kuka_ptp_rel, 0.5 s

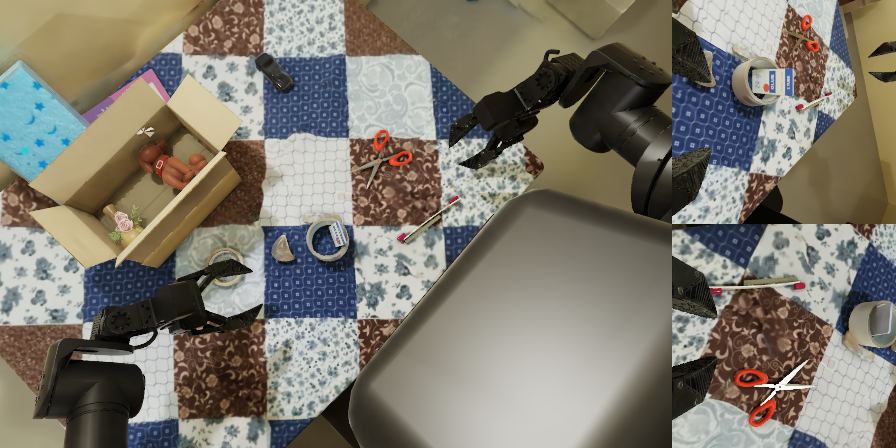R joints 36 -27 -20 -106 26 -1 70, 204 -349 134, 16 43 -89, 95 -32 2, 37. L joints -34 43 -67 -65 12 -28 -68, 297 114 151, -35 -70 -62, -89 45 0, 62. Camera 169 33 1015, 12 -12 -98, -71 -70 0

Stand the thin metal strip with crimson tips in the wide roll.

R: PTP_REL {A1 1.79, A2 -0.17, A3 7.85, A4 5.45, A5 8.39, A6 -7.29, A7 -7.80}
R: GRIP(36.3)
L: PTP_REL {A1 0.06, A2 0.24, A3 0.01, A4 -0.03, A5 -0.09, A6 -0.04, A7 0.00}
L: GRIP(61.6)
